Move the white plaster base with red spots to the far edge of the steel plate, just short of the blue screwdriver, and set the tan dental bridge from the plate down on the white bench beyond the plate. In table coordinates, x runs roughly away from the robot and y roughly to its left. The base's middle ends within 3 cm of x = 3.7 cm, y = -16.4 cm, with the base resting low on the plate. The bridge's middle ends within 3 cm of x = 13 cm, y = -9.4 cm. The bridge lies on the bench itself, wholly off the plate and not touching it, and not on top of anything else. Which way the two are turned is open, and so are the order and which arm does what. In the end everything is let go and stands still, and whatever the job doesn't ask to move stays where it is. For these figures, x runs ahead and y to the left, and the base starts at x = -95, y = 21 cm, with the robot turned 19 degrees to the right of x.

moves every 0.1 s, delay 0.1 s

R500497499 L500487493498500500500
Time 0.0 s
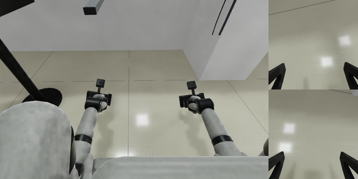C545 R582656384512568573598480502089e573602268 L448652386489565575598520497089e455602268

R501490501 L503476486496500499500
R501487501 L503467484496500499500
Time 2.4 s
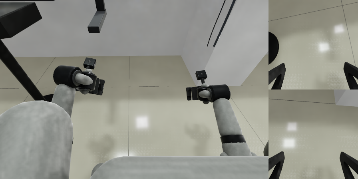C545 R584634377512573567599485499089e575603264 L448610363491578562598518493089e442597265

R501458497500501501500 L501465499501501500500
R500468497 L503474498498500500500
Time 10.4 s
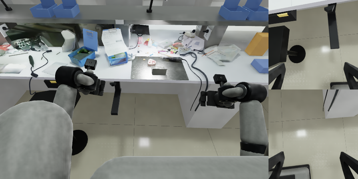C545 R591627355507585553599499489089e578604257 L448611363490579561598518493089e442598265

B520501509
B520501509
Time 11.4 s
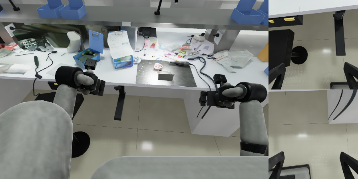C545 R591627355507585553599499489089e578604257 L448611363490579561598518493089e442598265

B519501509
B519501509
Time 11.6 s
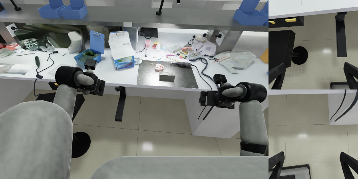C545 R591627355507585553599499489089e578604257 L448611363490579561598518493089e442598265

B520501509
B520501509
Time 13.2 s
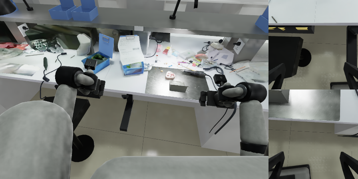C545 R591627355507585553599499489089e578604257 L448611363490579561598518493089e442598265

B519501509
B519501509
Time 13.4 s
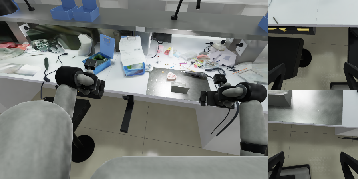C545 R591627355507585553599499489089e578604257 L448611363490579561598518493089e442598265

B519501509
B519500509
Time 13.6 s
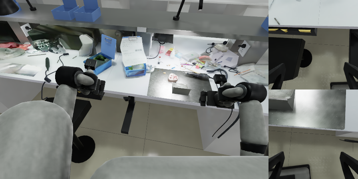C545 R591627355507585553599499489089e578604257 L448611363490579561598518493089e442598265

B519500509
B519500509
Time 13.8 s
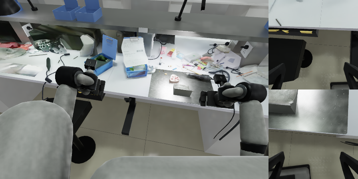C545 R591627355507585553599499489089e578604257 L448611363490579561598518493089e442598265

B520501509
B520501509
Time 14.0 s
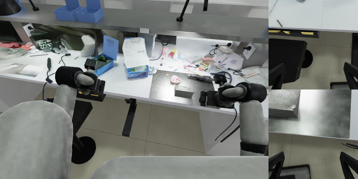C545 R591627355507585553599499489089e578604257 L448611363490579561598518493089e442598265

B520501509
B520501509
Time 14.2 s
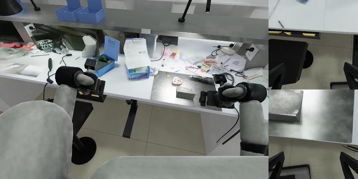C545 R591627355507585553599499489089e578604257 L448611363490579561598518493089e442598265

B519500509
B519500509
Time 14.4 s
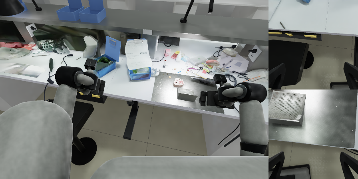C545 R591627355507585553599499489089e578604257 L448611363490579561598518493089e442598265

B519500509
B519501509
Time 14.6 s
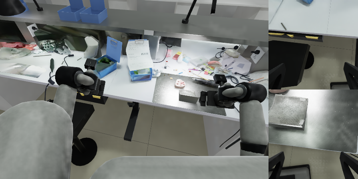C545 R591627355507585553599499489089e578604257 L448611363490579561598518493089e442598265

B519501509
B519501509
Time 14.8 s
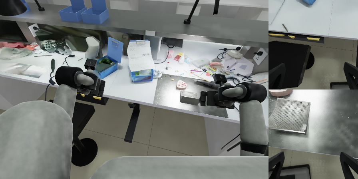C545 R591627355507585553599499489089e578604257 L448611363490579561598518493089e442598265

B519501510
B520500509
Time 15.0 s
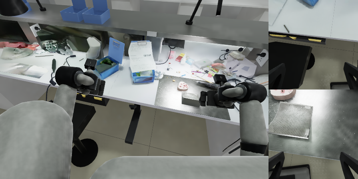C545 R591627355507585553599499489089e578604257 L448611363490579561598518493089e442598265

B520500509
B520500509
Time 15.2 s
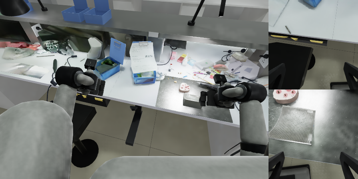C545 R591627355507585553599499489089e578604257 L448611363490579561598518493089e442598265

B520501509
B519501509
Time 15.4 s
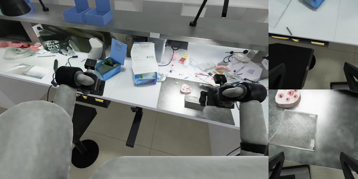C545 R591627355507585553599499489089e578604257 L448611363490579561598518493089e442598265

B519501509
B519500509
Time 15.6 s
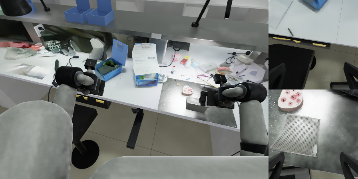C545 R591627355507585553599499489089e578604257 L448611363490579561598518493089e442598265

B519500509
B519500509
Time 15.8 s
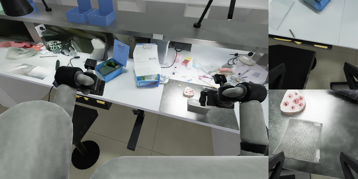C545 R591627355507585553599499489089e578604257 L448611363490579561598518493089e442598265

B519501509
B519501509
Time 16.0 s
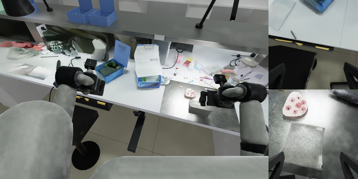C545 R591627355507585553599499489089e578604257 L448611363490579561598518493089e442598265

B520501509
B520500510
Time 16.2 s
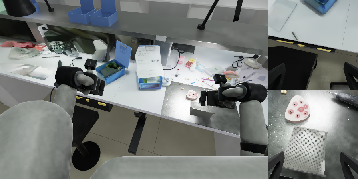C545 R591627355507585553599499489089e578604257 L448611363490579561598518493089e442598265

B520500509
B520500509
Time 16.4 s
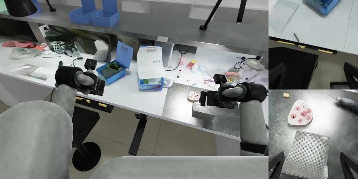C545 R591627355507585553599499489089e578604257 L448611363490579561598518493089e442598265

B519501509
B519501509
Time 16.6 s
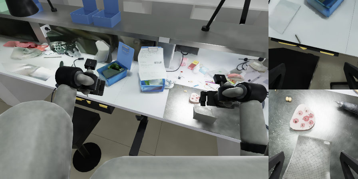C545 R591627355507585553599499489089e578604257 L448611363490579561598518493089e442598265

B519501509
B519500509
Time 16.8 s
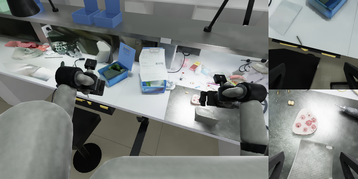C545 R591627355507585553599499489089e578604257 L448611363490579561598518493089e442598265

B519500509
B519500509
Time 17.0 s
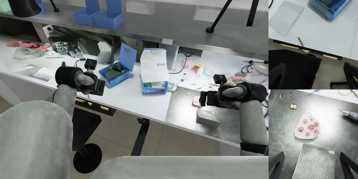C545 R591627355507585553599499489089e578604257 L448611363490579561598518493089e442598265

B520500509
B520501509
